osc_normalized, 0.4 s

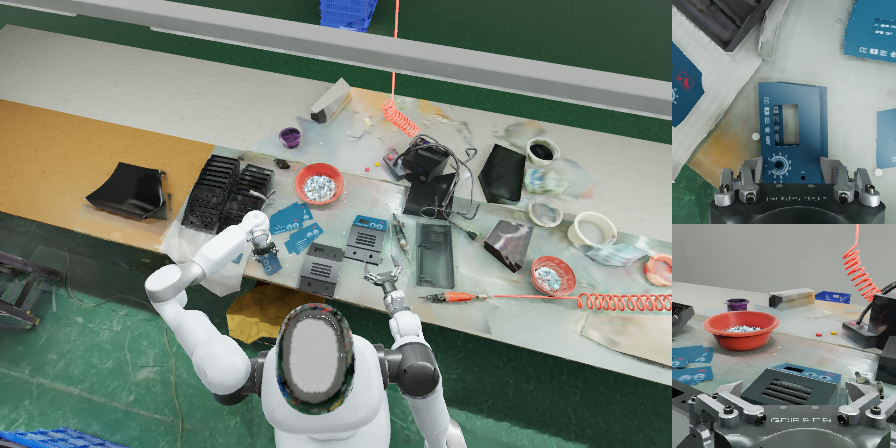R 422 -215 154, 95 16 -27, 17 -98 2, 102. L 498 234 18, -2 3 -100, 37 -93 -3, 60. Camera -82 -32 1408, 47 -2 -88, -6 -100 -1

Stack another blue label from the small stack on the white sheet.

[0.000, 0.000, 0.000, 0.000, 0.000, 0.000, -1.00, 0.024, 0.263, 0.216, 0.004, -0.022, 0.329, -0.09]
